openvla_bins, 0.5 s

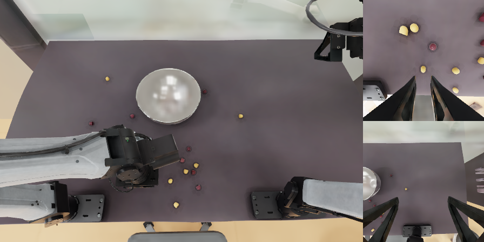R 346 -145 420, -2 -2 100, 100 -1 2, 98. L -110 165 557, -2 46 89, 100 -3 4, 30. Camera 617, 1 -45 -89

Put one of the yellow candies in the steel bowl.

128 128 128 128 128 128 255 128 134 141 128 128 128 78
